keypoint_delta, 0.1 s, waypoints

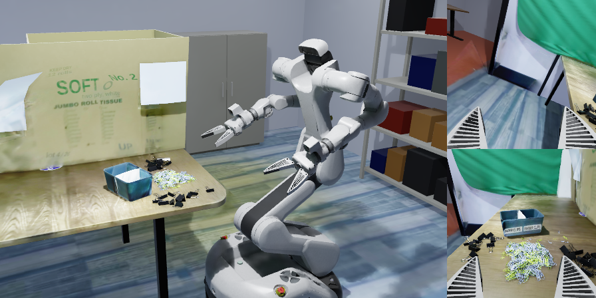R -63 648 1897, -80 35 -48, -52 -1 85, 119. L 202 660 1448, -79 37 -48, -59 -30 74, 119. Base. Camera 816, 0 34 94, 100 0 0

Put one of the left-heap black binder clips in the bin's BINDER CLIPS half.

R500500500498500504502501496 L500500500 B519508508
